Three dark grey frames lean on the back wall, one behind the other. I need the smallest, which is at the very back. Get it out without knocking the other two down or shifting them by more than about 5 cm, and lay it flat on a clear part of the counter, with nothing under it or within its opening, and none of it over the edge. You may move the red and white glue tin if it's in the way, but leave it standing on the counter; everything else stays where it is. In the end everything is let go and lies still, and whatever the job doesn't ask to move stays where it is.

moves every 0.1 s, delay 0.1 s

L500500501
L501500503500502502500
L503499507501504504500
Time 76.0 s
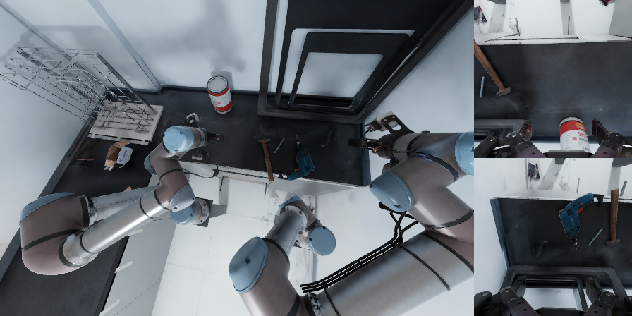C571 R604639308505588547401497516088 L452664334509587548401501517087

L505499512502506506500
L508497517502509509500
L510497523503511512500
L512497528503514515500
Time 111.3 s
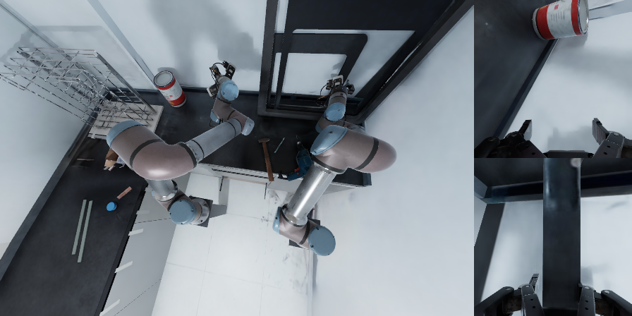C571 R636685429541524588409506541053 L455668432470551581468415542087

R476496507502500499490 L506501502505499492500
R476496508503499500490 L506501502505499492500
R475496508 L507501502504499492500
R478496507 L506501502504499493500
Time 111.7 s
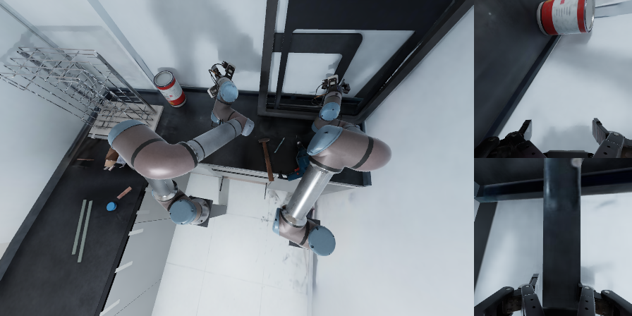C571 R631684431541523588409506540053 L456668432472549582462416538087

R478496506 L506501502504499493500
R478496505 L506501502504499493500
R477497505 L506501502504499493500
R476497505 L506501502504499492500
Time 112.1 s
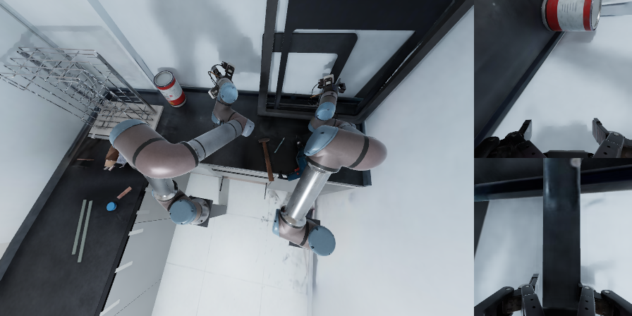C571 R626684432540522589409505540053 L458668433474548584457417535087

R475497505 L507501502504499492500
R475497505 L507501502504500492500
R475497505501500499490 L507501502504500492500
R478497504 L506501502504500493500
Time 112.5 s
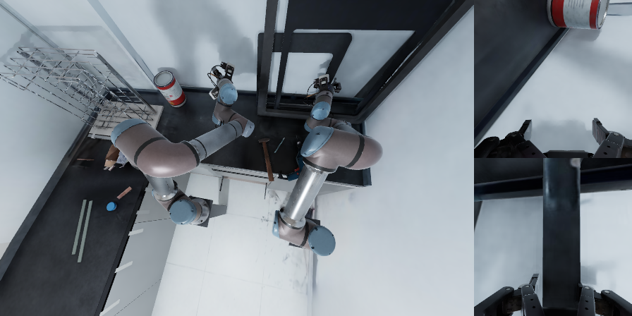C571 R620684433540522589409505540053 L459668433477547585451419532087

R478497504 L505501502503500493500
R478497504 L505501502503499493500
R477497504 L505501502503499492500
R476497504 L505501502504499492500
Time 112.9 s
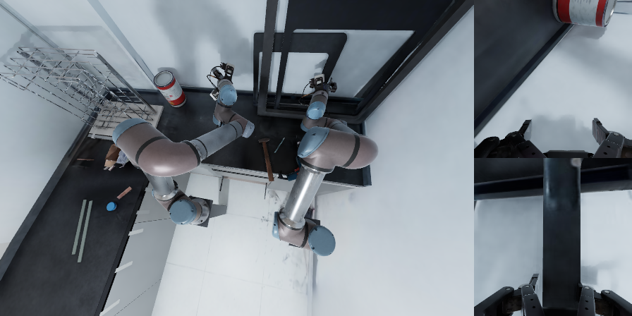C571 R615684434540521589409505540053 L460668434479546586446421529087

R476497504 L506501502504499492500
R475497504 L506501502504499492500
R475497504 L506501502504499492500
R478497504 L505500502503500493500
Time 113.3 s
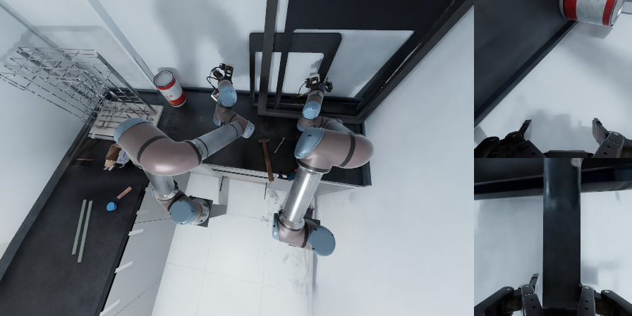C571 R609684435540521589409506540053 L462668434481544588441424526087

R478497504 L505500502503500493500
R478497504 L506501502503500492500
R477497504 L505501502503500492500
R476497504 L505501502503500492500
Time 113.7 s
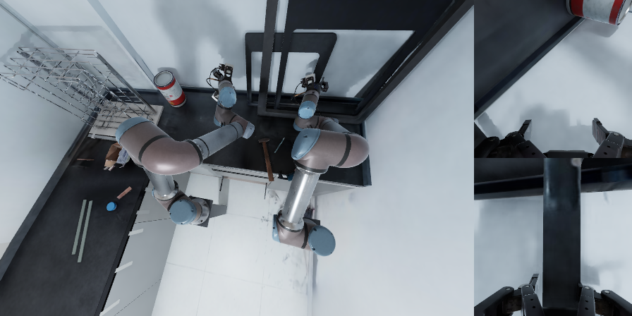C571 R603684436540521589409506540053 L463668435484543589436427524087

R476498504 L505501502503499492500
R475498504 L505501502503499491500
R475498504 L506501503504499491500
R478497504 L505501502503500492500
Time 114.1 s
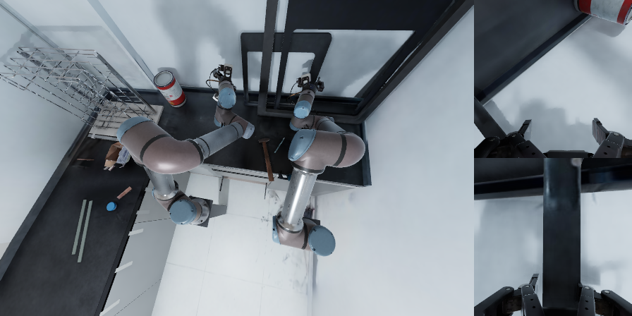C571 R598684437540521589409506540053 L464669435486542590431431522087

R478498504 L505501502503500493500
R478498504 L505501502503500493500
R477499504 L505500502503500492500
R476499504 L505500502503500492500
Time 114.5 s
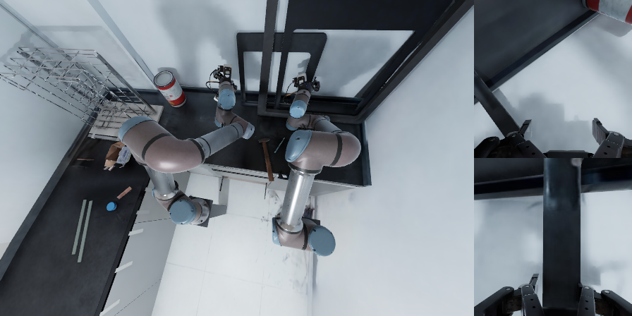C571 R593684438540521589409506540053 L465669436489540591427434520087

R475500504 L505500502503500491500
R475500504 L505501503503500491500
R475500505 L505501503503500491500
R478501504 L505501502503500493500
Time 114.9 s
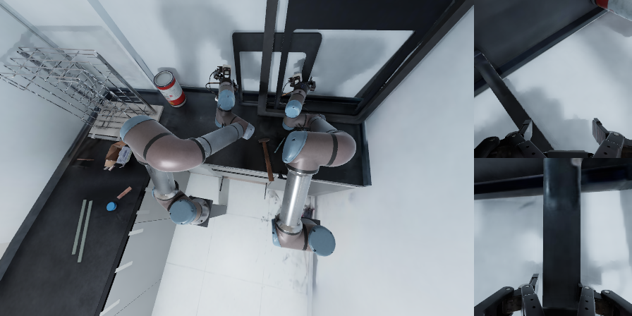C571 R587684439541521589409506540053 L467669436492539592423439518087

R484500503500500500523 L509501504504500487500
R489501502500500500523 L512501505506500481500
R492497497500500500523 L512501505506500481500
R492494492500500500523 L511500505505500483500
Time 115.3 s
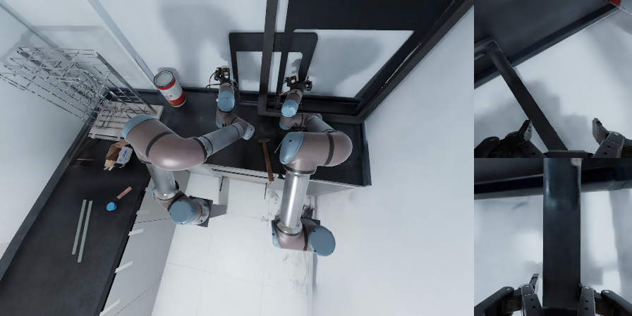C571 R583684440541521589409506540053 L469669437496536593416448516087

R492490487500500500523 L509500504504500486500
R492486483500500500510 L507499503503500489500
R492483482 L506500503502500490500
R492483481 L506499503502500491500
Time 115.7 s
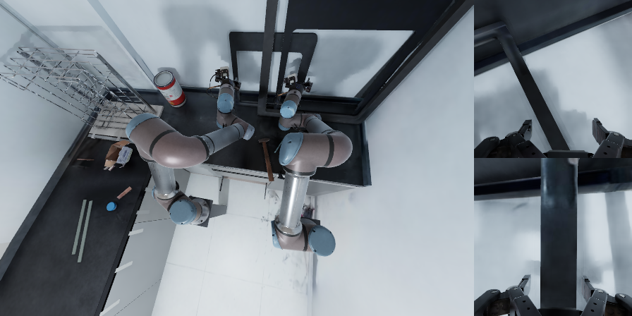C571 R581682437541521589409506540076 L471669438499533594411457515087

R492483481 L506500503502500491500
R492484482 L505499502502500492500
R492484481 L505499502502501492500
R491484481 L505499502502501492500
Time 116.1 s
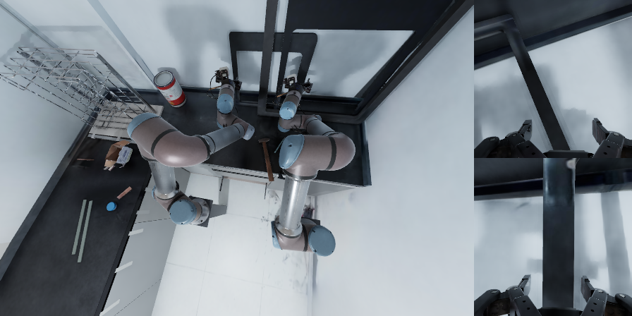C571 R579679433540521589409506540076 L472670439502532595408463514087

R491484481 L505499503502501491500
R491484480 L506500503502501491500
R491484480 L506500503502500491500
R491484480 L506500503502500491500
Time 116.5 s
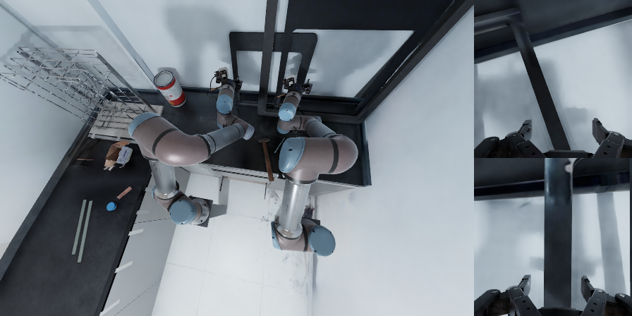C571 R577676428540521589409506540076 L473670439505530595406469514087

R491484480 L506499502502500491500
R492484481 L505499502502501492500
R492485482 L505499502502501492500
R493486483 L504499502502501493500
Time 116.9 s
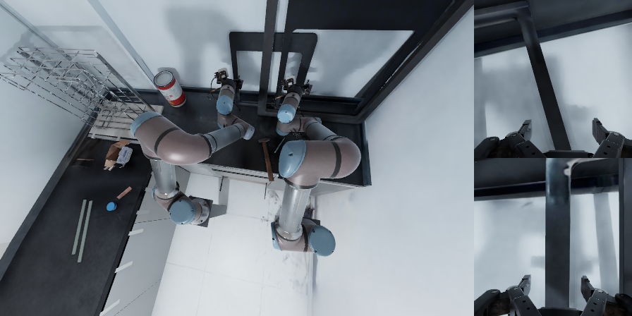C571 R575672424540521589409506540076 L475670440507529596404476514087

R493487485 L504499502502501493500
R494488486 L504499502501500494500
R495489487 L504499502501500494500
R495490488 L503500502501500495500
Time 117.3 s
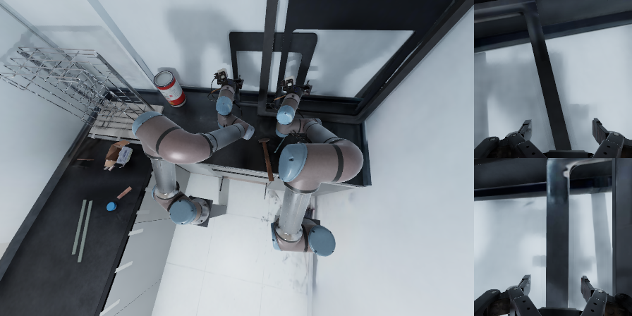C571 R574670420540521589409506540076 L476670440509527596403481514087

R496491489 L503500502501500496500
R496492490 L503500501501501496500
R496493491 L502499501501501496500
R497493492 L502499501501501496500
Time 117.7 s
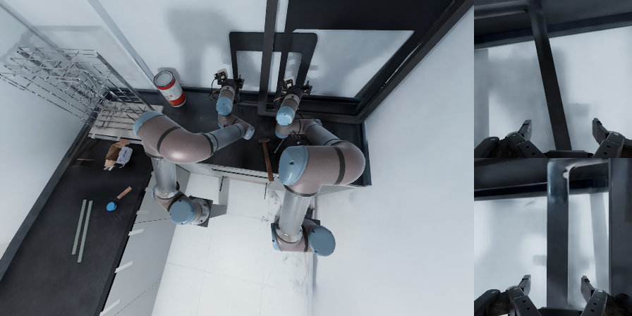C571 R573668418540521589409506540076 L476670440510526596402484514087

R497494493 L502499501501500497500
R497494493 L502499501
R497495494 L502499501500500498500
R498495494 L502499501
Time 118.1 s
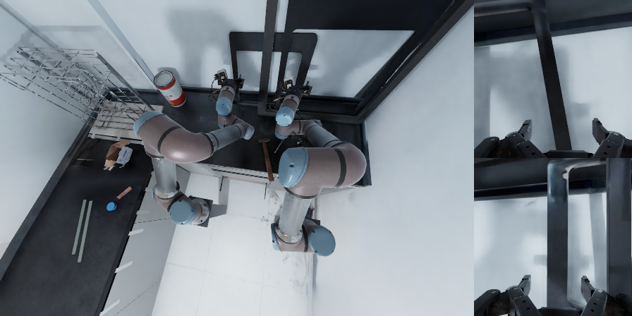C571 R572667417540521589409506540076 L477670440511525596402486514087

R498495495 L502499501500500498500
R498495495 L502499501
R498496495 L502499501501501498500
R498496496
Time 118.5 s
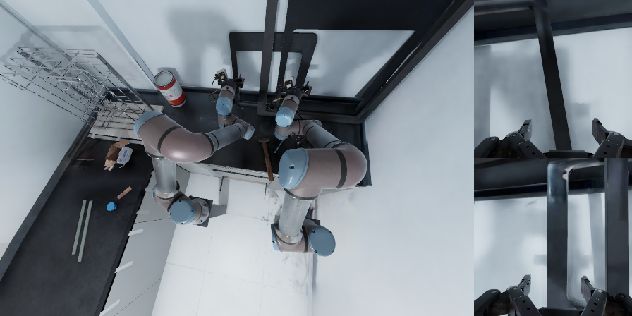C571 R571666416540521589409506540076 L477670441511525596402487514087

R499496496 L502499501501501498500
R499496496
R499496496 L501499501500500498500
R499496496
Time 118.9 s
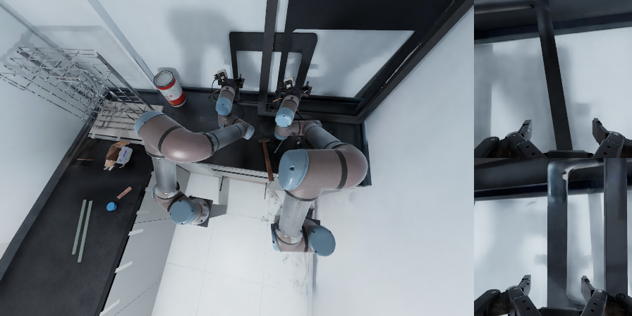C571 R571666415540521589409506540076 L477670441512525596402488515087

R498496496 L501499500500500498500
R498496495 L501500500
R498496496
R499497496
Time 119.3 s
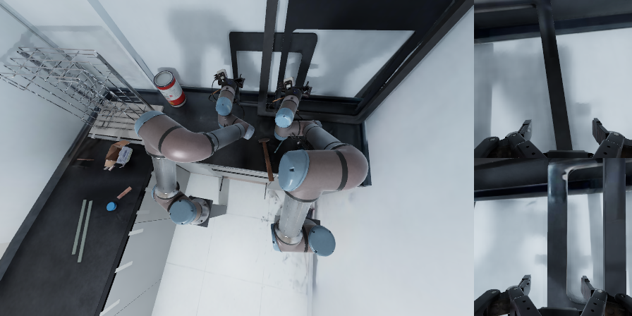C571 R571665414540521589409506540076 L477670441512525596402490515087

R500497497
R500498498
R500498499
R500498499
R500498499
R500498499
R500498499
R500498499
hold
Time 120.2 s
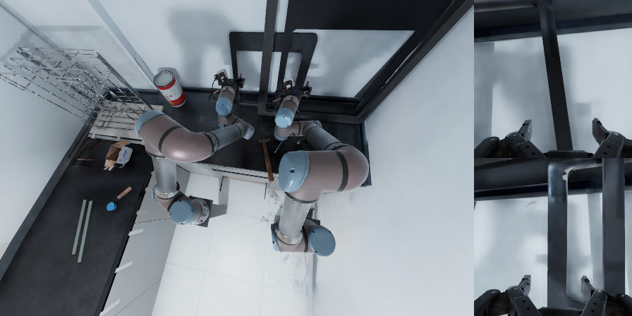C571 R570665414540521589409506540076 L478670441512524596402490515087

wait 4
L502502510500500497500
L506507532500501494500
L509512553500502490500
L509514558500502490500
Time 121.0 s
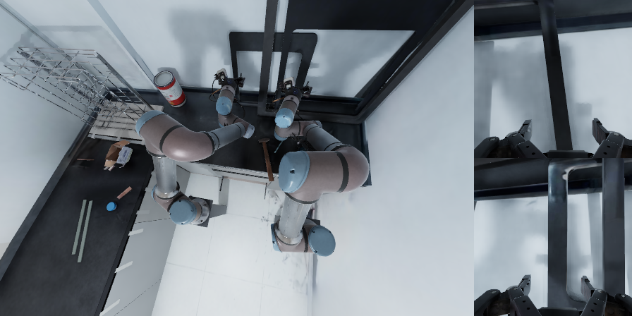C571 R570664413540521589409506540076 L478671445513524596401493515087

L507512546500501492500
L504508531500501494500
L502505517500500497500
L501503508
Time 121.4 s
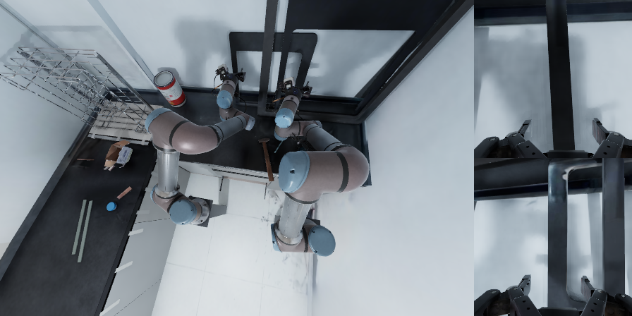C571 R570664413540521589409506540076 L480673456516523596401499516087

L500502504
L500501502
hold
hold
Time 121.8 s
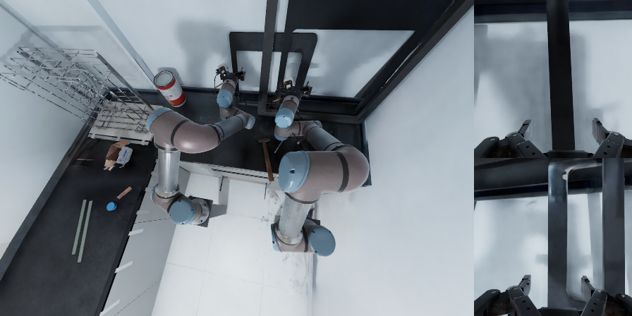C571 R570664413540521589409506540076 L480674456516523596401500516087

hold
L501500500500500500460
L501500500500501500460
L501500500500501500460
hold
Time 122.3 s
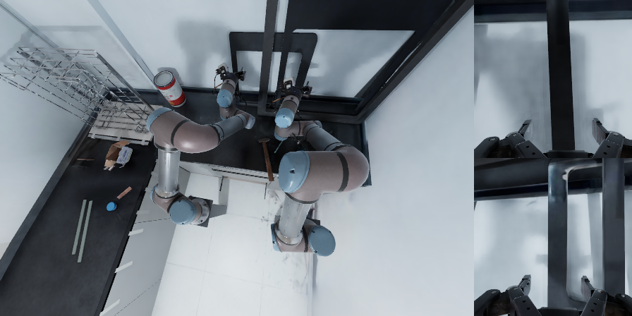C571 R570665413540521589409506540076 L480674457516523596401500516073

L500500500500500500460
L500500500500500500460
L500500499500500500460
L500500499500500500460
